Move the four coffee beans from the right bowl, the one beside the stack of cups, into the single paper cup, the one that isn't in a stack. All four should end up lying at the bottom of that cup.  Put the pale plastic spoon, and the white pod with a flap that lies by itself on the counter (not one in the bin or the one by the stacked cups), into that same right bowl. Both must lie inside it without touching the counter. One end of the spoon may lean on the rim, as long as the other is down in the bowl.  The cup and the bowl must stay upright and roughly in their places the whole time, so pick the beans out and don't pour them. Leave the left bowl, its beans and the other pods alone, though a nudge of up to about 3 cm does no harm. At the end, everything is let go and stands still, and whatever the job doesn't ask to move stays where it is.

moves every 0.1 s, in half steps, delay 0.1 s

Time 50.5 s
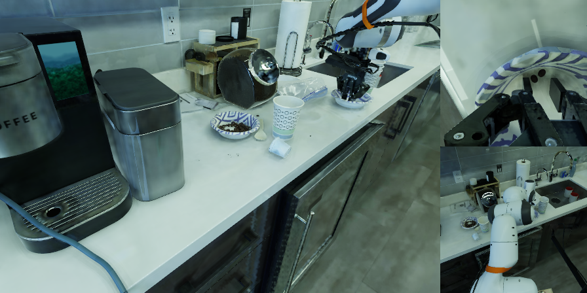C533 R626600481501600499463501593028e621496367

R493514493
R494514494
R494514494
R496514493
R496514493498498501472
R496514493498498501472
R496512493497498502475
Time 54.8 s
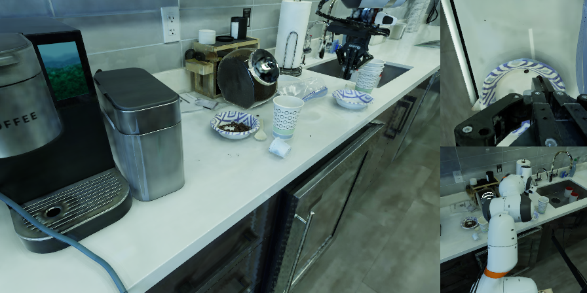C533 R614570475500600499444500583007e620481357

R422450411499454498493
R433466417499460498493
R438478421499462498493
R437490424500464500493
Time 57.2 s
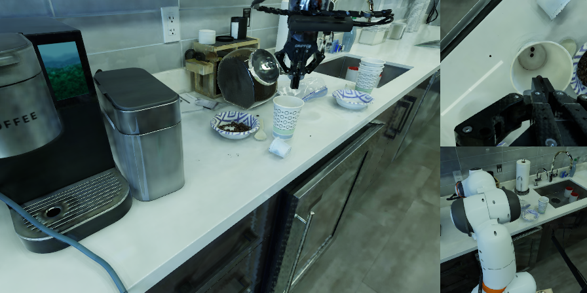C533 R553562422501600496400501502007e613459327

R489516502505504501493
R493518504507504503493
R494522506507506503493
R494526506505506501493
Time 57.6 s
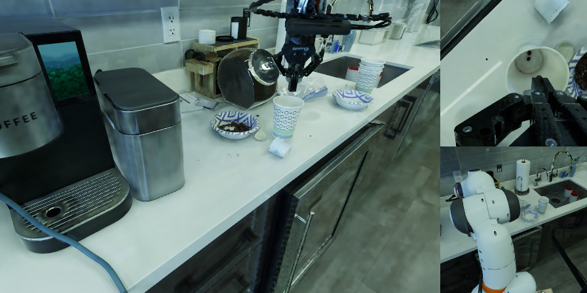C533 R551563421501600496400501501007e613459327

R494522506505506501493
R493516507505506501493
R494512509505504501493
R495510510505504501493
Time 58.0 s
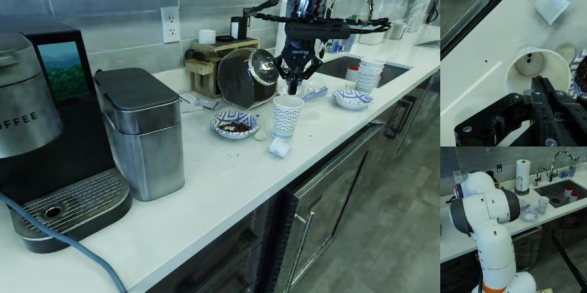C533 R551565420501600497400501501007e613459326

R495510510505504501493
R495510510505504501493
R496510509504504500493
R499508505
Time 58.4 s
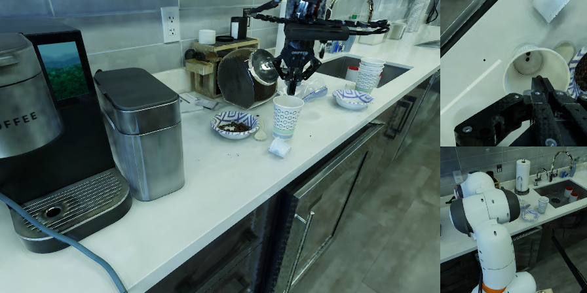C533 R551565421500600498400501502007e613459326

R500504507
R501502506
R501502506
R500502504
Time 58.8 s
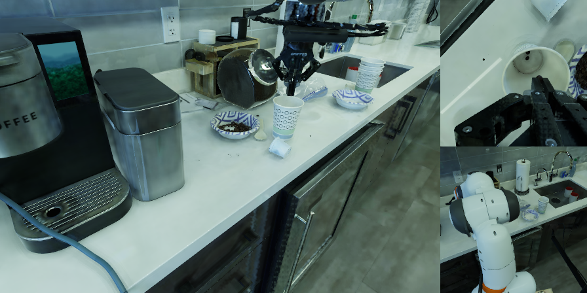C533 R550566421501600499400501503007e612459326

hold
hold
hold
hold
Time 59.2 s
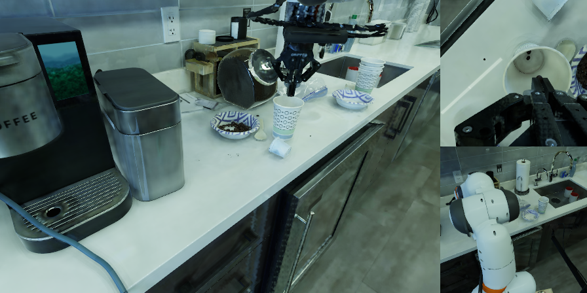C533 R551566421501600499400501503007e612460327

R499498503
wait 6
R497516502
R491534505
R491554505
R491566505
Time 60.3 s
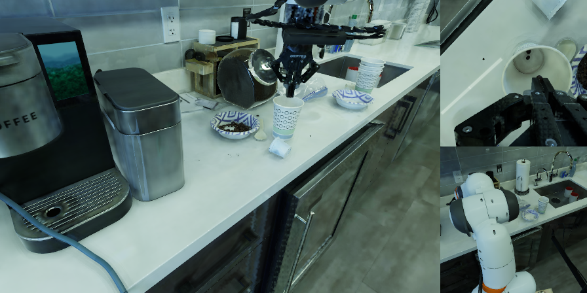C533 R550568422501600499400501503007e611460328

R492566502
R496558500
R498544497
R499530494
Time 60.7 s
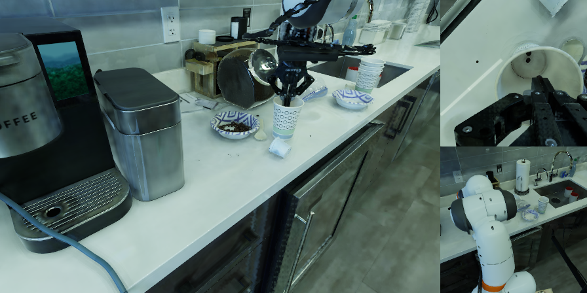C533 R549578423502600499400502503007e609463331

R500518493502500503514
R500508493502500503505
R502504492501500502505
R501500490
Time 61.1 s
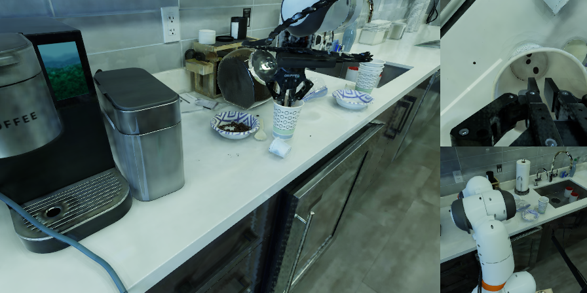C533 R549581423502600499400502503015e608464333

R501470490
R502440492
R511394498501506502506
R520358502498514501506
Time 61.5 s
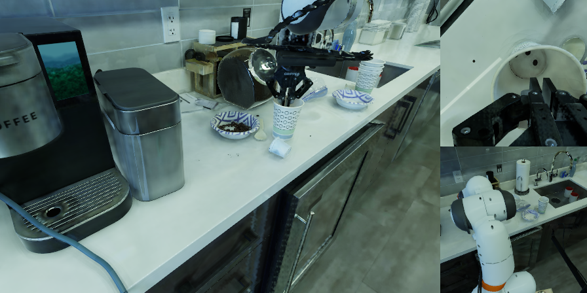C533 R549578424501600500400501503012e609463332

R544374515498522501505
R563406527497530499500
R578456536496534500500
R583492543496536500500
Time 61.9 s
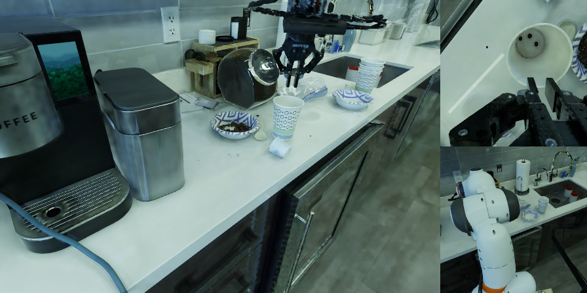C533 R554561428501600501401500513018e612460328

R580510547496538500500
R576516547494538501500
R569518552495538503500
R567518555495538503500
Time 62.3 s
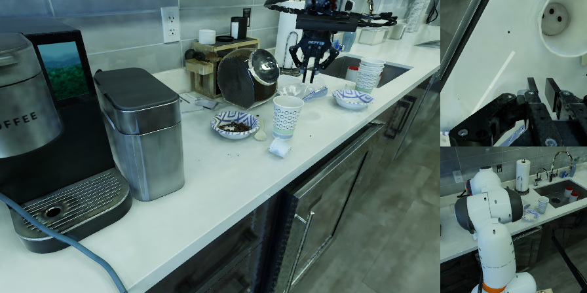C533 R568562436502600501405502530018e615461330

R566518558496538505500
R564518559496538505500
R564518559496540505500
R563518560496540505500
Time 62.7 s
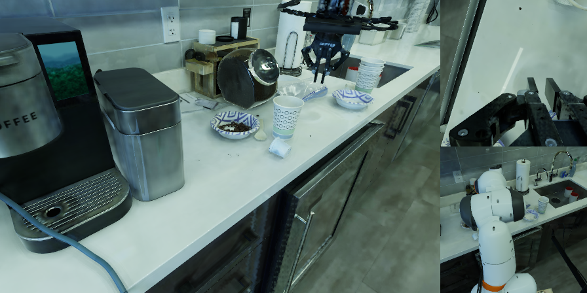C533 R578564443503600501411502545018e615462334

R563518560496538505500
R563516560496538505500
R565516561496538505500
R564516559496538505500
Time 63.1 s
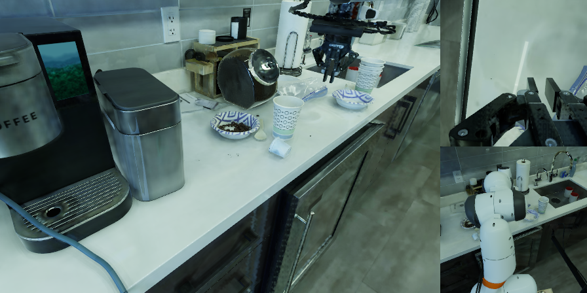C533 R591567453503600501422501562018e616466340

R566518558496538505500
R564518559494540506500
R564518559494540506500
R565518561494538506500
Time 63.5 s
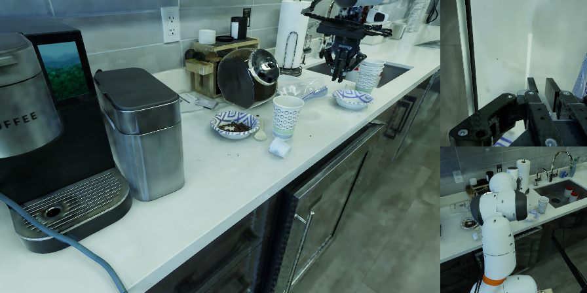C533 R602569462503600501435501576018e617470346

R565518561496538505500
R564518562496538505500
R563526560496534505500
R555530555494528506500
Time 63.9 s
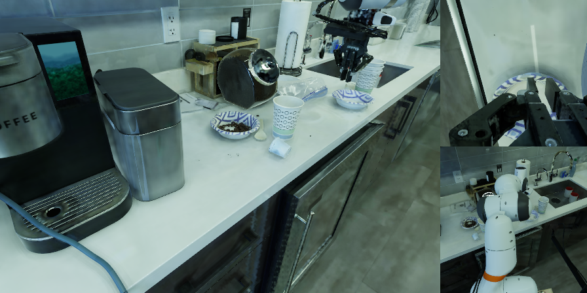C533 R614572471503600501449501586018e619476353

R539528544495520508500
R524534532495514508500
R512536523497510507500
R505536516496506505500
